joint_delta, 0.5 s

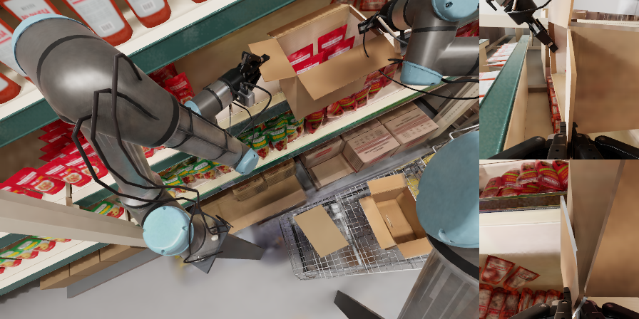R joints 104 -50 76 -161 -69 -22, 795 93 236, 56 51 -65, -70 71 -4, 6. L joints 75 -69 142 -244 -91 -88, 564 325 260, 95 -26 -16, -15 7 -99, 4. Camera 79 26 771, 27 37 -89, 45 -86 -23

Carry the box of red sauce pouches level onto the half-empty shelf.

R520545423528489511494 L560522462513445505496
